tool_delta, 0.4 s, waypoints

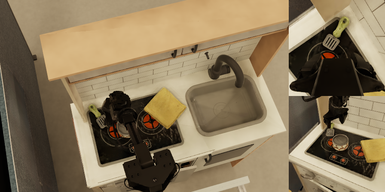R -104 1040 349, -28 95 11, 32 -1 95, 53. Camera 1123, 0 93 36, 100 0 0

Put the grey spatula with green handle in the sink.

R531498548490514533485
